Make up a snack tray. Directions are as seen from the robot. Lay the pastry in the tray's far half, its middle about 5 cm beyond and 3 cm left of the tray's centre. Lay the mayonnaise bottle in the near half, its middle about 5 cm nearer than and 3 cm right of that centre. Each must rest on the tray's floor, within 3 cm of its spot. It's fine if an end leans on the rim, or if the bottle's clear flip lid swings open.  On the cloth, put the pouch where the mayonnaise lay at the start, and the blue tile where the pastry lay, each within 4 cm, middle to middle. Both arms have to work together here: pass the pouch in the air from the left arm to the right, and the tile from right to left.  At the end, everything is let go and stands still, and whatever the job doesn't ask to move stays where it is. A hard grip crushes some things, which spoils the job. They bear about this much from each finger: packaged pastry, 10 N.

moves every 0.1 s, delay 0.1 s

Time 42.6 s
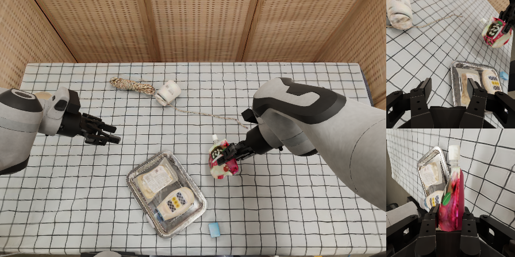C568 R528685299434569471567572519028e559553238 L439682319575566500540455420054e424552245

R587523532498483508490 L506500498523508500500
R588525532498483509490 L506499498518506500500
R589525532497483509490 L505498499515504500500
R589525531497483509490 L505497499510502500500
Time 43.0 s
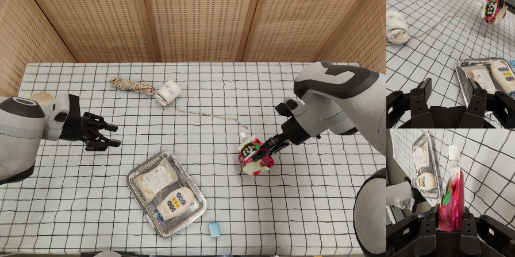C568 R551687302434564460559577526028e565559250 L439683319574567505533470410054e425552243

R589525531497484510490 L505496499508500499500
R582524530498485509490 L505496499505499499500
R575524529498486509490 L505496499504498499500
R561523526499488508490 L505496499503498499500
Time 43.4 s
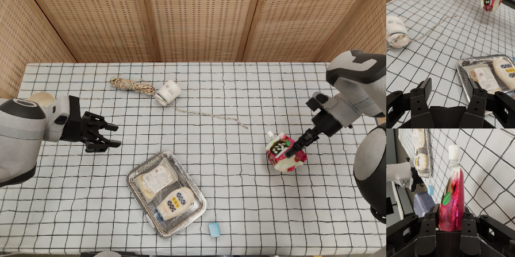C568 R579690306435556448546583531028e577572264 L439683319574567507531475408054e425551242

R550521524499490507490 L505496499503498498500
R537525521500491506490 L504497498503498499500
R528528519500492504490 L502498498
R518531517501494503490
